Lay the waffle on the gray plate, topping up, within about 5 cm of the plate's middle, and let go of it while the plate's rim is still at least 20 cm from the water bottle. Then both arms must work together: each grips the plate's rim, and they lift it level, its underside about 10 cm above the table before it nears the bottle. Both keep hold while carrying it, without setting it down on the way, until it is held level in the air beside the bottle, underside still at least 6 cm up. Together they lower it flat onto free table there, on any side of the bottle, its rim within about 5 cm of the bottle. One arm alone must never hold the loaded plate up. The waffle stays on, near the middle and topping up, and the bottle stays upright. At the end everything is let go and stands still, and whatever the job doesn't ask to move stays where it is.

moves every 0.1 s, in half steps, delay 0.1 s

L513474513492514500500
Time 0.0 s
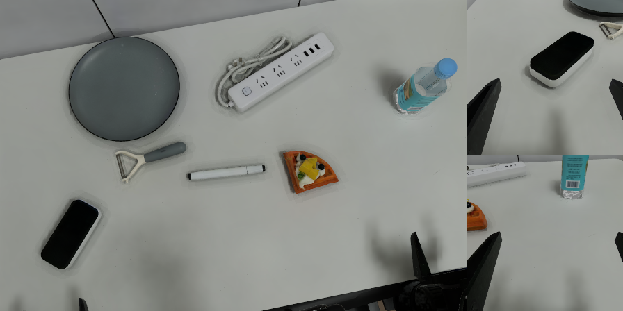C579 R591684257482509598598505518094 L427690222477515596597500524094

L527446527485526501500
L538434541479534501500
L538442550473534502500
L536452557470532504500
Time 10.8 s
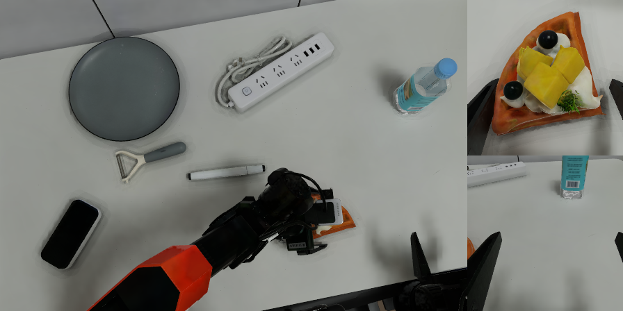C579 R591684257482509598598505518094 L544707262573568507510500400094

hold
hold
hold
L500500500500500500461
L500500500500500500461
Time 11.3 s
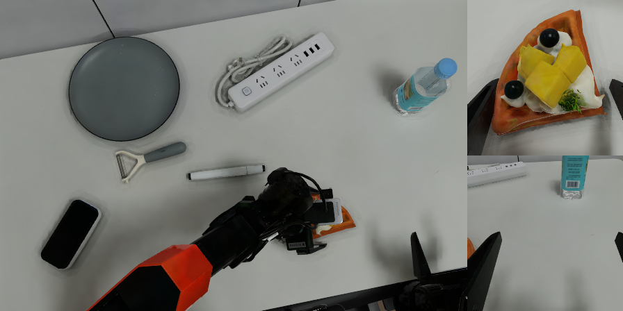C579 R591684257482509598598505518094 L544707262573568507510500400087

L500500500500500500475
L500500500500500500482
L500500500500500500482
L500500500500500500482
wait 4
L483476511500496500490
L467454521500492500490
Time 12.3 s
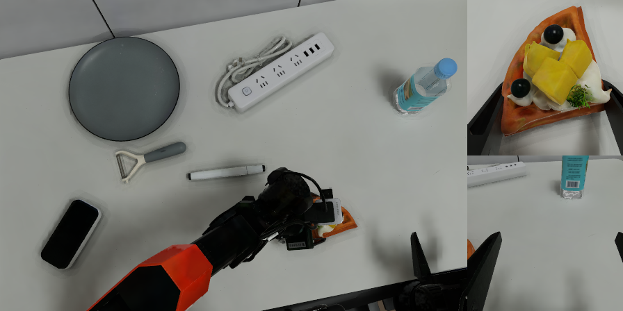C579 R591684257482509598598505518094 L544707262573568507510499400074

L449446534502486498490
L443446543505484495490
L435454543503484497490
L455468529502488498490
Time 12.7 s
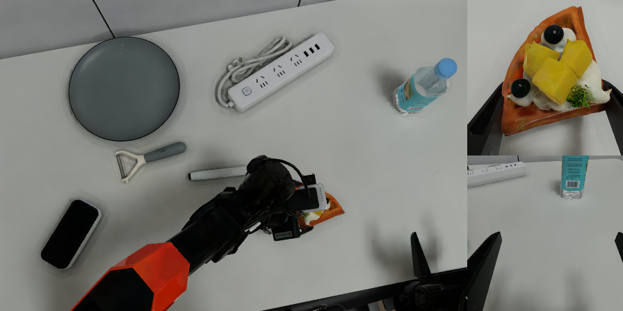C579 R591684257482509598598505518094 L535701268572568512518500402074

L455474529502488498490
L444478532500486498490
L431478542500482500490
L450480532502486500490
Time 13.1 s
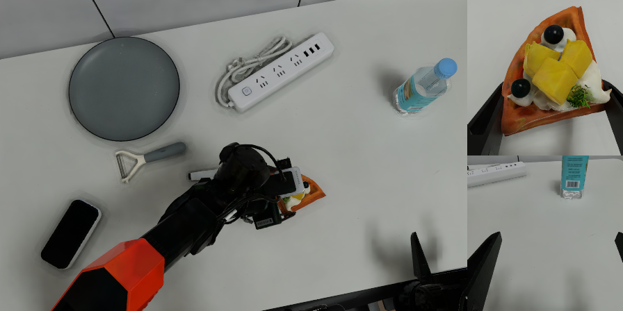C579 R591684257482509598598505518094 L526698274571568519526499403074

L452482530502488498490
L444486532502486498490
L431486542500482500490
L450486532502486500490
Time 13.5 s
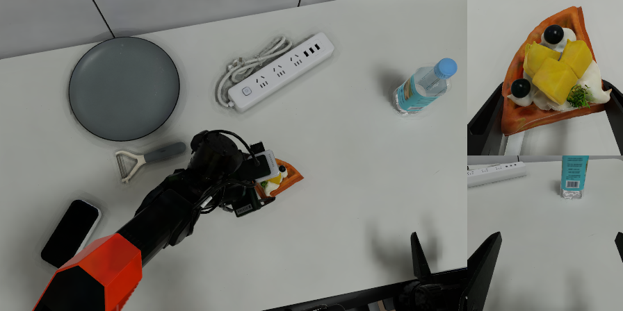C579 R591684257482509598598505518094 L516696280569568525534499406074

L450488532502486498490
L443490534502486498490
L431490542502482500490
L450490532500486498490
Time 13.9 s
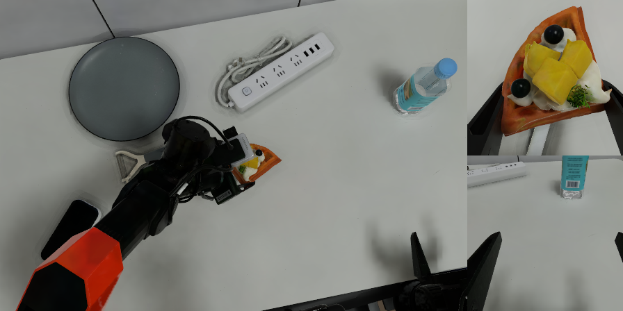C579 R591684257482509598598505518094 L506696286566568531543500410074

L450492530500488498490
L443494534500486500490
L431494542502482500490
L452494530502486500490
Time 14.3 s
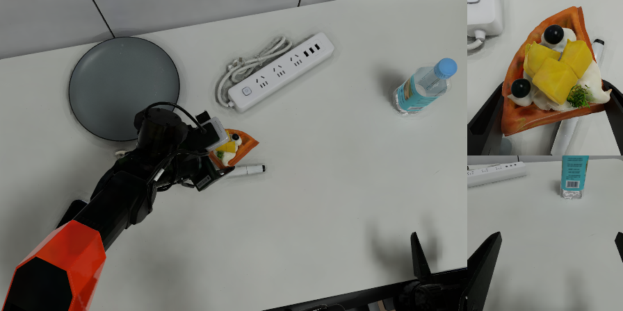C579 R591684257482509598598505518094 L495695293563568537551499414074

L452492530502486500490
L443492536500486500490
L431492544500482498490
L449496534500486500490
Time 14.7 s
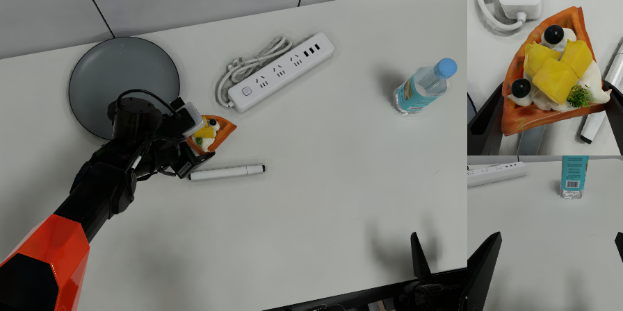C579 R591684257482509598598505518094 L485694299560568543558500419074

L452502532500486500490
L445502537500486500490
L431504542500482500490
L450504532500486500490
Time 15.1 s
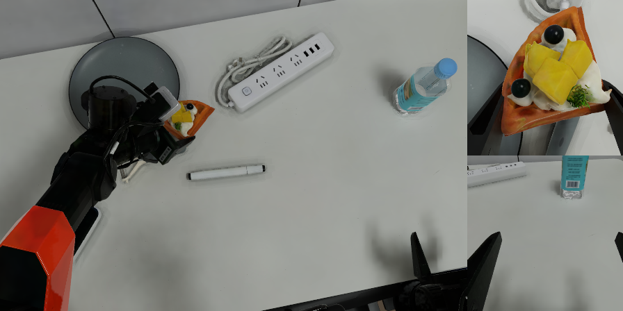C579 R591684257482509598598505518094 L475694306555568549566500425074

L452508530500488500490
L445508537500486500490
L431510542498482500490
L450510530498486500490
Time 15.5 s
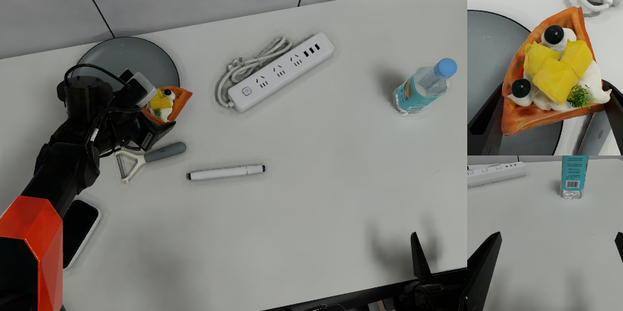C579 R591684257482509598598505518094 L465695312551567554572501431074

L453516528498486500490
L447520533498486500490
L440522538498484500490
L450520530498486500490
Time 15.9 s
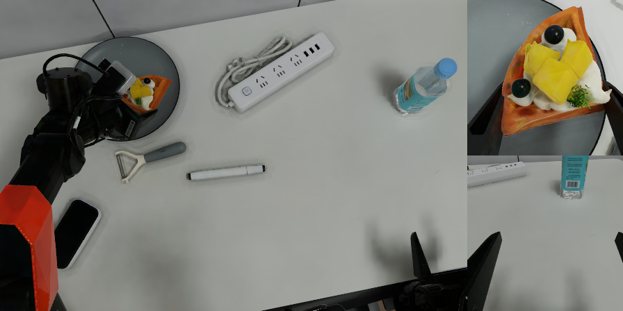C579 R591684257482509598598505518094 L456697318546568558578501437074

L465526521498490500490
L476526517500492500490
L478524516500494500490
L481520512
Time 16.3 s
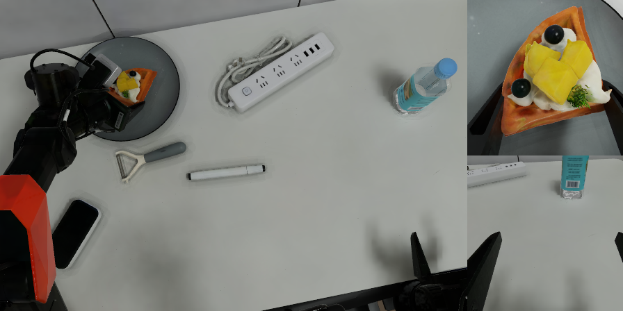C579 R591684257482509598598505518094 L449701322543567560581500442074

L484518509498496500490
L488514510
L490510510500496500490
L490508510
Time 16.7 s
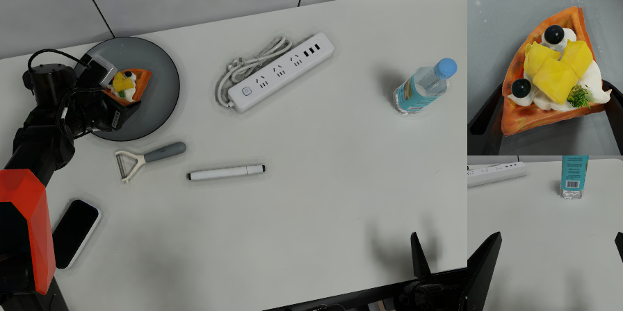C579 R591684257482509598598505518094 L447704323541568560583500443074

L490508508
L492506508502496500490
L495504505
hold
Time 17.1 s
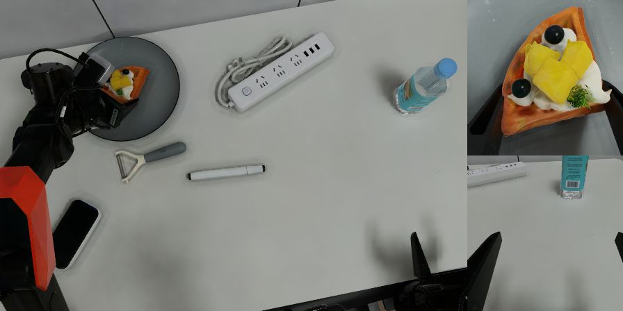C579 R591684257482509598598505518094 L445705325541568561583500445074

hold
hold
R489486512488494510460 L500502500500500500514
R477470521474488517460 L500502500500500500514
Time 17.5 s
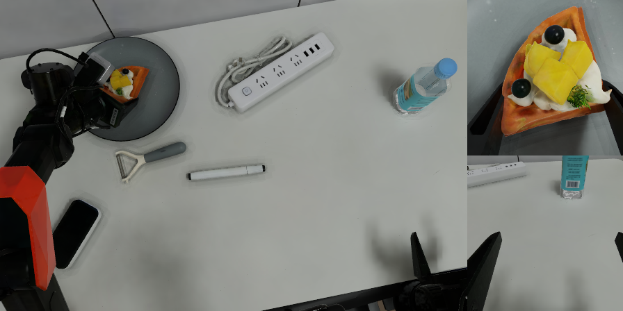C579 R590684257481510598598507518087 L445705325540568562583500445075

R463460535467482517460 L500502500500500500510
R458460542467482517460
R453468547470484516471 L498478500
R448468548472486514488 L498456500
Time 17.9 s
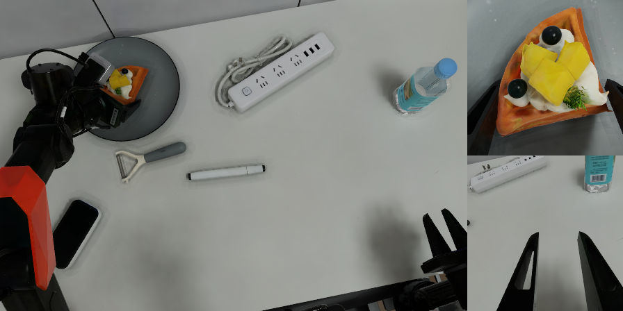C579 R585678263471525592594523524030 L445705325540568562583500445086

R458476540477490509500 L499448504500498498500
R452480539480490508500 L491448502501494494500
R448484542479492510500 L484456496498492491500
R435484543479488510500 L479460493496490489500
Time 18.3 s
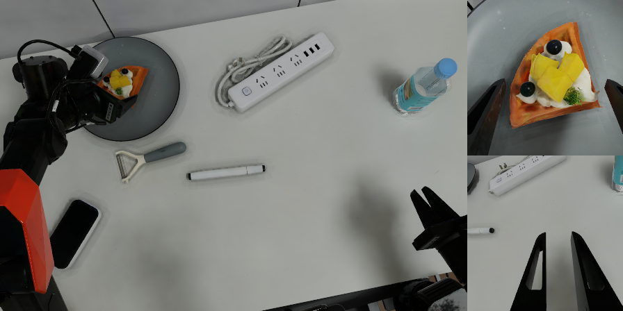C579 R575672272461537584589537525019 L444699325540568561585497447086

R458490532487494505500 L484468498500494492500
R457492529489496504500 L484480496498492491500
R447492533486496507500 L483490494494490488500
R432492540482492508500 L479492491495490487500
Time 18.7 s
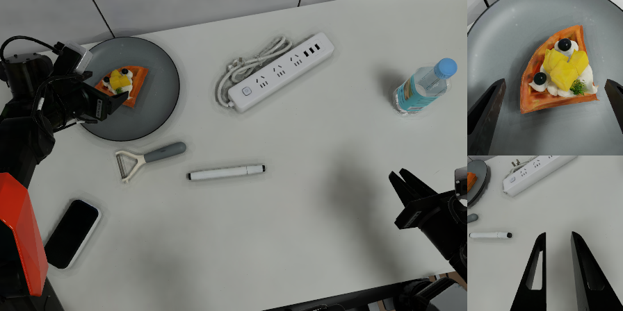C579 R566670279456543579586544524019 L441695324541567561588489453086

R453496528489496504500 L483492494496492491500
R451498526491496504500 L483494494496492491500
R440500528488498506500 L483494492494490488500
R431502536487496505500 L477496491495488487500
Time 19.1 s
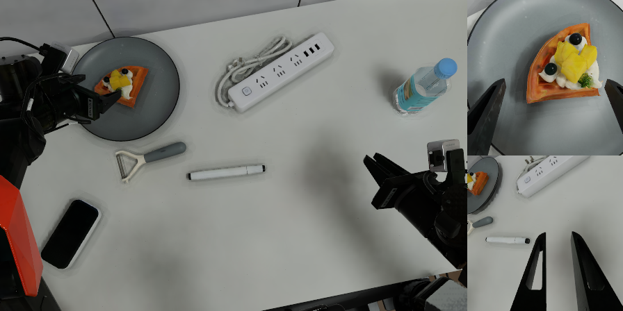C579 R557669284452547574584550523019 L438695323542567561589482459086

R450502524491496504500 L483496492496492491500
R450504524491498504500 L483494492498492491500
R439504525490498506500 L485492493497490487500
R428510529489498504500 L479494491495488487500
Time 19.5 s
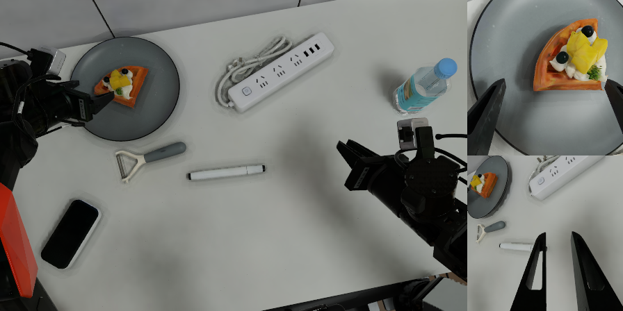C579 R544669290449551569581555519019 L434696321543566561590471467086

R450510520491498502500 L485492495498492491500
R449510519493498503500 L487492493498492491500
R440512521490502506500 L488490491497490487500
R427518525490500506500 L482490490495488487500
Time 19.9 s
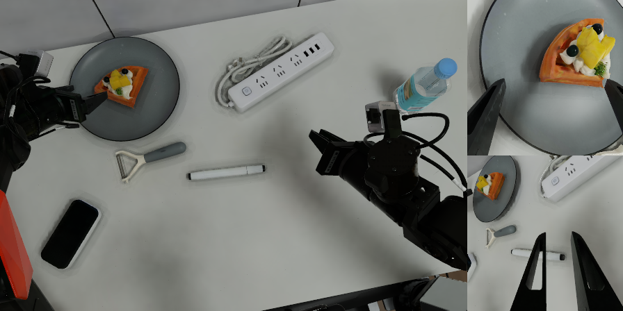C579 R535670294448553566580558516019 L432696320544565562590464474086

R447516517493498503500 L485490493498492491500
R449514515493500503500 L487490493498492491500
R438516519493502505500 L488490491497490487500
R428524521493502505500 L484490490497490485500
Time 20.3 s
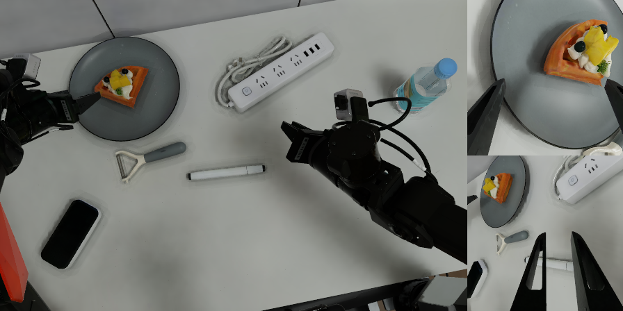C579 R522673298446555564577563511019 L429696318545564563588455483086

R449522515493500503500 L487490493498494491500
R450520513495500503500 L487492493498492491500
R441520517494504507500 L487490493497490487500
R430530519492504506500 L484492490495488487500
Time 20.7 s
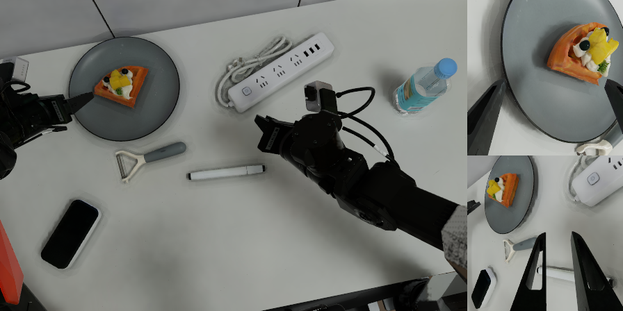C579 R512677302445556562575566507019 L427695317546562563584447490086

R450526513493502503500 L487492493498492491500
R452524514495502503500 L489492493498494491500
R443526518497504505500 L488492491497490487500
R434538518495504505500 L482494490495488487500
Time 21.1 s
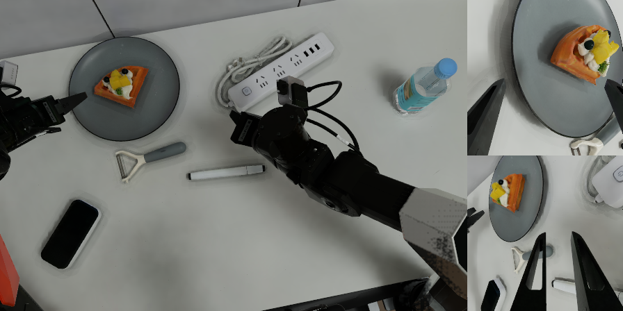C579 R501681305445556561573569502019 L424695316547560564580440498086

R454534512495502503500 L487494493498492491500
R456532515495504505500 L487494493498494491500
R448532521494508507500 L488496491495492487500
R442540520496506507500 L484496490495490487500
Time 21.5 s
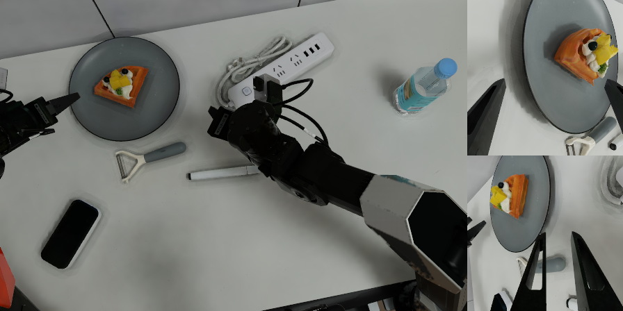C579 R491687309445556561570572497019 L422695314548559565575434505086

R456538513497504503500 L488496491496492491500
R468530513497504503500 L489496493498494491500
R472522514497504505500 L491494494500494492500
R477520513499504504500 L491496494499494494500
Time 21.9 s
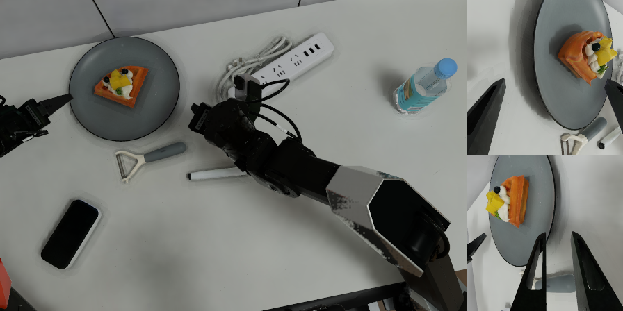C579 R484694312445556562567574492019 L419696313548558566569429512086

R481522510500504502500 L495494495499496496500
R484516507 L497494497499498496500
R485512505498502502500 L497494497499498496500
R487510505 L495494497
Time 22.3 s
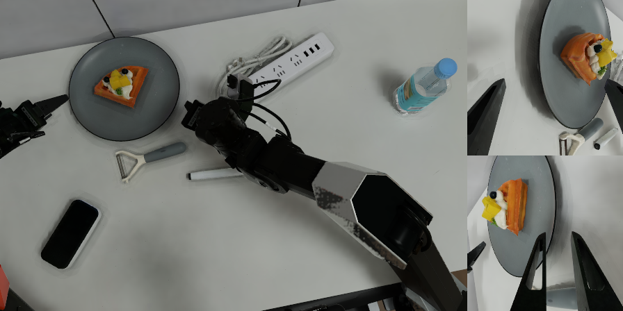C579 R480697314446556563565575490019 L418696312548557566566427515086

R488512506500502502500 L497494497501498496500
R489514504 L497496497499498496500
R489512504 L498496498
R492506500 L498494500
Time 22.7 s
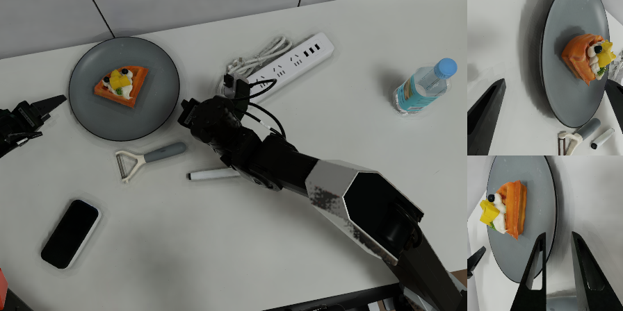C579 R479699315446555563565576489019 L417696312548557567565425517086

R496502499 L500496498
L500496500
L500494500
L502494498
L500496500
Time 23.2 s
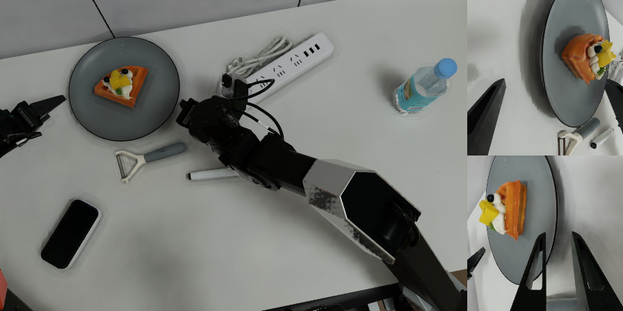C579 R478699316446555563564576489019 L417696312549557567564425517086

hold
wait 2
R492508508500502502500 L504514509500498498460
R485518519 L507530516502498498460
R485526523 L512540521500500500460
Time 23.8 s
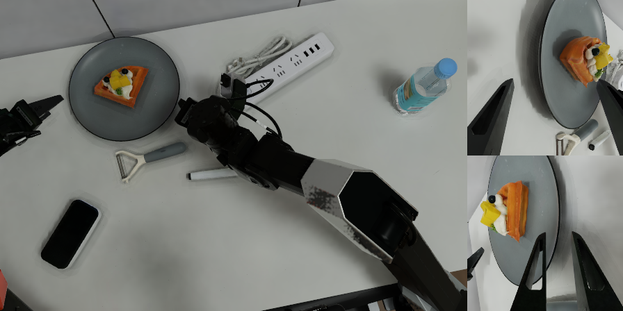C579 R477700316445555563563576489019 L417696313548555568564425516062

R487526522 L516546518496502499465
R489520520 L518538518498502500478
R495510513 L514526511498500500492
R496508509 L512520509
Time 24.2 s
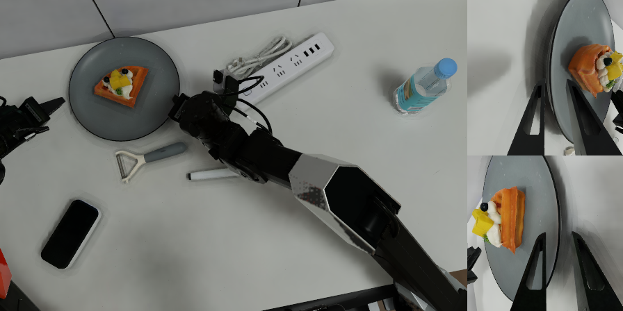C579 R473704320446555564563577488019 L418701316548555569563424516019

R497506512 L512518509
R495510513 L514518511
R497512514 L516518512
R495510511 L516518512
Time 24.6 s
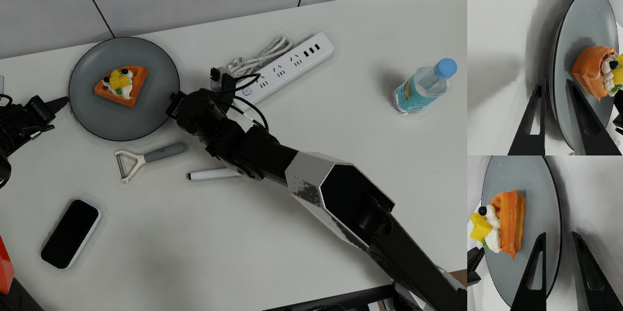C579 R472705321446554564563577488019 L419703317548555568563424517018

R497510512 L513518513
R498506508 L510514510
R503504505 L507510506
R503500503 L505506503
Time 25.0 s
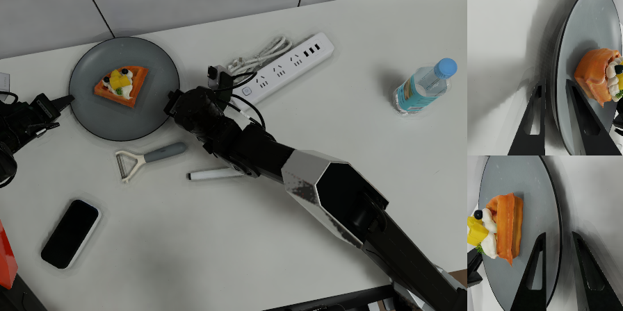C579 R471706323446555564563577488019 L421705319548555568563424517018

R503500503 L505504503
R503500503 L505504503
R503500503 L504504501
R503500503
hold
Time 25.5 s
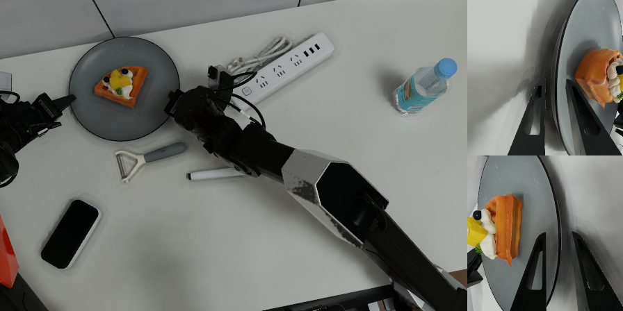C579 R471706323446555564563576488019 L421705319548556568563424517018

hold
hold
hold
R500500500498500500481 L500500500500500500482
R500500500498500500481 L500500500500500500482
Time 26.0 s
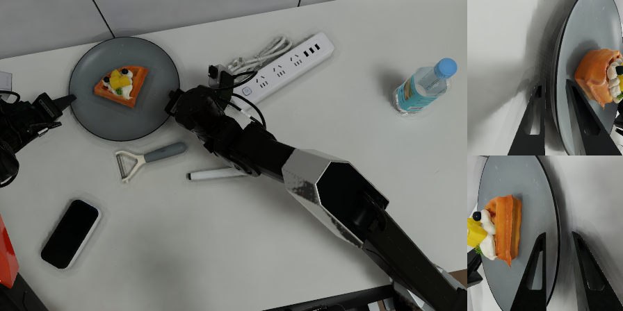C579 R471706323446555563564576488012 L421705319548555568563424517012

R500500500500502500494 L500500500500500500494
R500500502500502500494
R500500500500500502494
hold
hold
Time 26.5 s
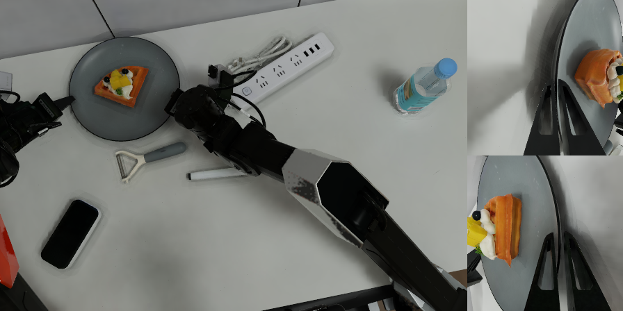C579 R471706323446555563564576488006 L421705319548555568563424517005

hold
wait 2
R502468500 L502470498
R506438499 L504442499
R519404496 L519406498
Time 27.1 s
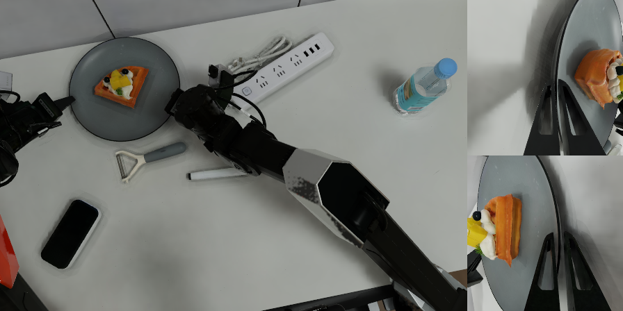C579 R472705322446557562564576487006 L422704319549557566563424519005

R528378496 L527376498508500502496
R547376490505500503494 L547372492510500502496
R563386485505500503494 L562380487510500502496
R571420483 L572414481507502504496
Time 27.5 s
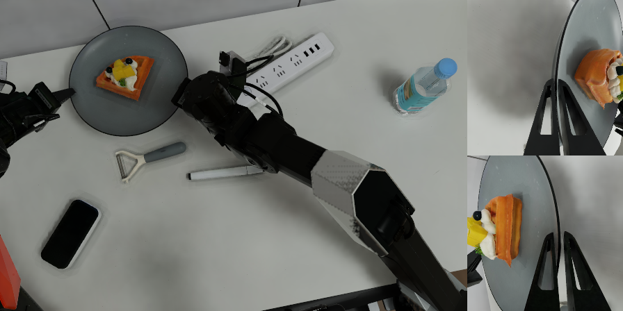C579 R479688321447557562565575486006 L429688317549557566562424520005

R572448481 L574440480507502504496
R568466480 L572460479506502501496
R572476481 L572472479506502501496
R574482480 L575478478506502501496
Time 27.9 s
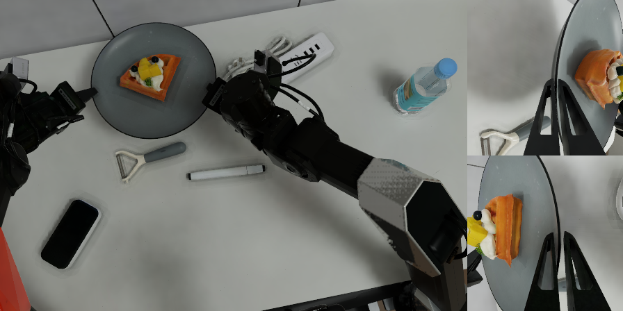C579 R492681317447557562564575486006 L443680314549557566563424520005

R574484480 L575480478506502501496
R574486480 L575480478506502501496
R574486480 L577482478506502501496
R574486480 L575482478506502501496
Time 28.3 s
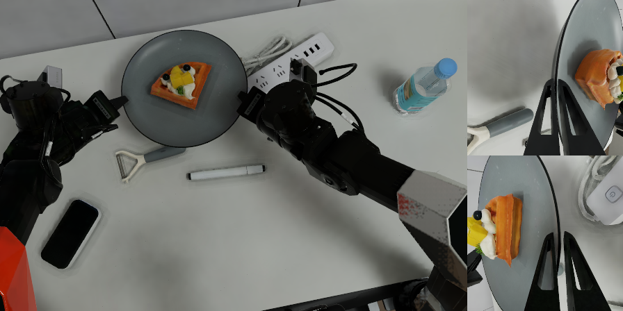C579 R507681313446557562564575486006 L457680310548558566563425520005

R574486480 L577482478506502501496
R574486480 L577482478506502501496
R574488482 L577484478506502499496
R574488482 L575484478506502499496
